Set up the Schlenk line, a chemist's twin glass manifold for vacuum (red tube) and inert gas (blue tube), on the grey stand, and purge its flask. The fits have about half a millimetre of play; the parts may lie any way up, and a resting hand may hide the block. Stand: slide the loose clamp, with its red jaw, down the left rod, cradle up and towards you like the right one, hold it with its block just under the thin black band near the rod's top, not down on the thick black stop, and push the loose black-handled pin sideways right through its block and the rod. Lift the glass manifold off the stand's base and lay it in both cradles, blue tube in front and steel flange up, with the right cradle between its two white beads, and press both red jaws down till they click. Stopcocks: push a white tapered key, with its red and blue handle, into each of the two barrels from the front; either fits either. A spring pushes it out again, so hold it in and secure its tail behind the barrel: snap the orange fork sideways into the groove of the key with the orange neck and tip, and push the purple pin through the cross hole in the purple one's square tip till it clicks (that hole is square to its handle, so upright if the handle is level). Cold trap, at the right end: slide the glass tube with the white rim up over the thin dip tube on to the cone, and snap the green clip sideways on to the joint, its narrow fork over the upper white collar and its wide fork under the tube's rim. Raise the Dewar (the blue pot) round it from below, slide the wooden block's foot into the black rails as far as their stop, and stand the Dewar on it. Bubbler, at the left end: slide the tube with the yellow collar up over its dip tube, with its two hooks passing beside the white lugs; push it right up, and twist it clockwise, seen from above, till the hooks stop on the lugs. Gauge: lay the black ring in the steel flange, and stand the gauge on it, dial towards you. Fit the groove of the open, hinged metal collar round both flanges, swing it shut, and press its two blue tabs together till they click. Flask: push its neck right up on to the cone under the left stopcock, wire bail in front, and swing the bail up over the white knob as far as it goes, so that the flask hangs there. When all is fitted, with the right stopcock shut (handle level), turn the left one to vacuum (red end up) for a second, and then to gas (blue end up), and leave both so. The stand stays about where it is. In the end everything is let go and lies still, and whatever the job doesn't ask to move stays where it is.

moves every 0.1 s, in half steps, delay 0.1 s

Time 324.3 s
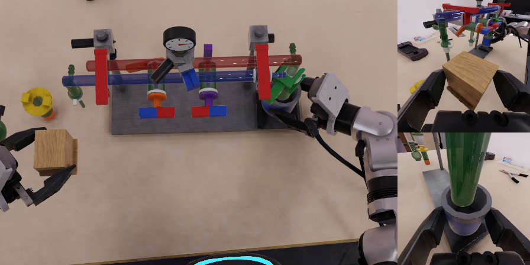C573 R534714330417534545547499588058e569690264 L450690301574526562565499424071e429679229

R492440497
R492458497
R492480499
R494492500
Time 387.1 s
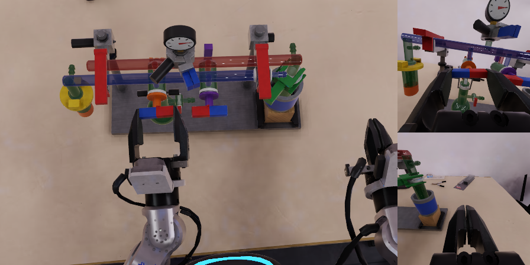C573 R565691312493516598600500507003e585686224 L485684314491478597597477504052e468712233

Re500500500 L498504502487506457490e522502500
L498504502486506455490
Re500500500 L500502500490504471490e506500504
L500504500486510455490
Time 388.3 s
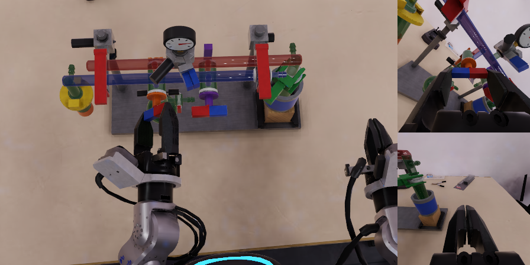C573 R565691312493516598600500507003e585686224 L485685314498501600564423502052e474712235

Re500500500 L502502498492514453490e500500502
L502502498494516453490
L504502500494518445490
Re500500500 L502502500495514457490e496500496
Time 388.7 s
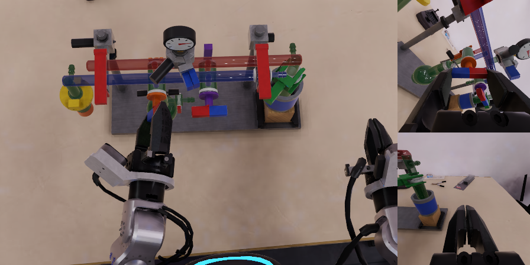C573 R565691312493516598600500507003e585686224 L485685314508505600539408501052e474712235

L502502500498514456490
L504502500500514454490
Re500500500 L502502500499510466490e494500494
L502500500499510466490
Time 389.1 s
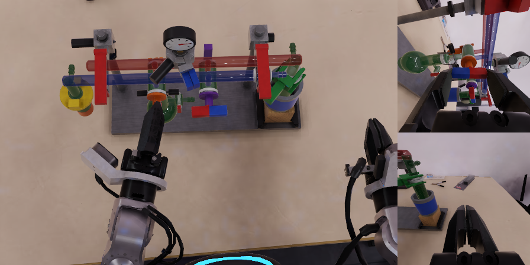C573 R565691312493516598600500507003e585686224 L485685314517503598514401501052e474712234

L504500500500508478490
L502500500499504486490
hold
hold
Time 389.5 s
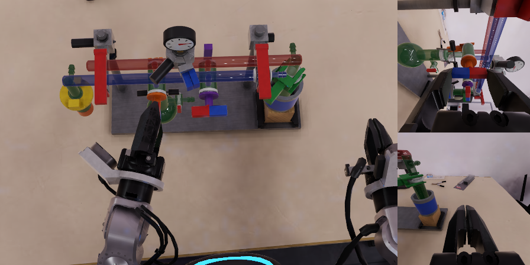C573 R565691312493516598600500507003e585686224 L485685314521502598503400501052e473712234

hold
hold
hold
hold
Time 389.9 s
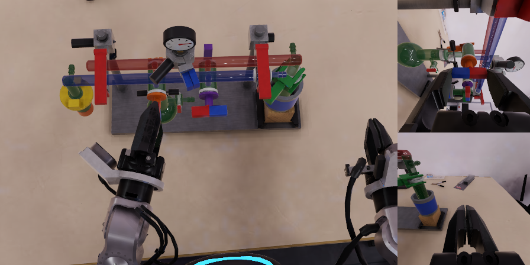C573 R565691312493516598600500507003e585686224 L485685314521502598502400501052e473712234

hold
hold
hold
hold
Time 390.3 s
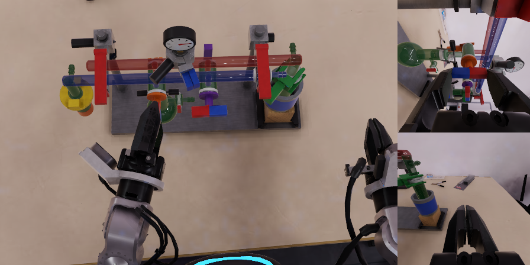C573 R565691312493516598600500507003e585686224 L485685314521502598502400501052e473712234

hold
hold
hold
hold
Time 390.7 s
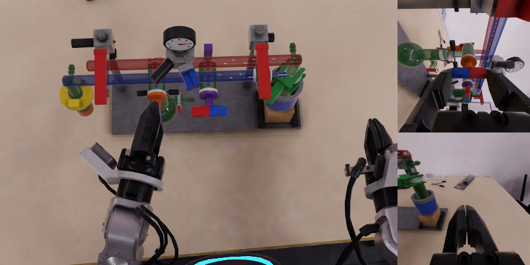C573 R565691312493516598600500507003e585686224 L485685314521502598502400501052e473712234

L500502500501496518490
L500500500501490536490
L500500500502484554490
L498500500503482560490
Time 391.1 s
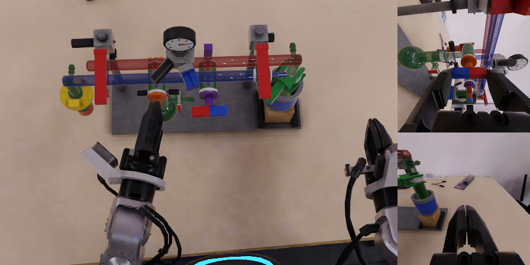C573 R565691312493516598600500507003e585686224 L486685314517504599517401501052e472712235

L496498500507478567490
L496498500508476571490
L496498500512476575490
L496496500516476578490
